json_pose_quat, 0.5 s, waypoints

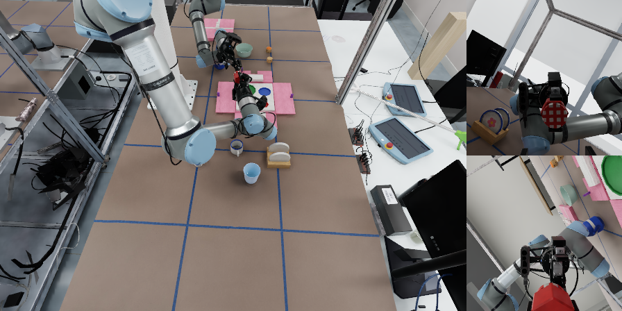R 383 -177 279, -25 97 0, -49 -12 -87, 41. L 351 -83 258, 25 -97 -2, -83 -23 51, 63. Camera 401 -1120 1004, -2 56 -83, 100 4 0
{"right": {"position": [0.383, -0.177, 0.279], "rotation": [0.655, -0.700, 0.097, 0.267], "gripper": 0.041}, "left": {"position": [0.351, -0.083, 0.258], "rotation": [0.558, 0.660, -0.272, 0.423], "gripper": 0.063}}

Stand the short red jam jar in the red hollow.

{"right": {"rotation": [0.656, -0.699, 0.097, 0.268], "gripper": 0.001}, "left": {"position": [0.350, -0.096, 0.259], "rotation": [0.563, 0.653, -0.273, 0.427]}}
